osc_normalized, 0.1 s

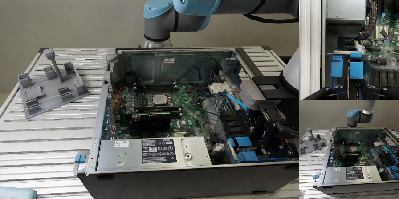R 591 148 151, 0 0 -100, -100 2 0, 28. Camera 764 -92 485, -69 6 -72, 7 100 1

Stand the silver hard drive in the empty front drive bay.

[0.000, 0.000, 0.000, 0.000, 0.000, 0.000, 0.90]
